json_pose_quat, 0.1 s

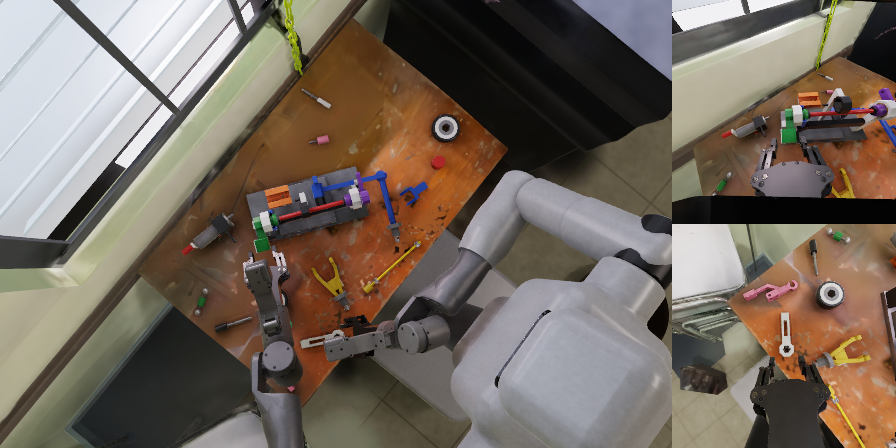R 232 184 59, 32 42 -85, 79 -61 0, 44. L 485 155 141, 66 -49 -57, -59 -81 1, 42. Camera 368 78 1330, 3 -6 -100, -78 -62 1
{"right": {"position": [0.232, 0.184, 0.059], "rotation": [0.124, -0.862, -0.424, -0.248], "gripper": 0.044}, "left": {"position": [0.485, 0.155, 0.141], "rotation": [0.149, 0.845, -0.271, 0.437], "gripper": 0.042}}

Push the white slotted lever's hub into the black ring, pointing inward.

{"right": {"position": [0.232, 0.183, 0.057], "rotation": [0.123, -0.862, -0.424, -0.247]}, "left": {"position": [0.480, 0.158, 0.146], "rotation": [0.150, 0.845, -0.272, 0.436], "gripper": 0.043}}
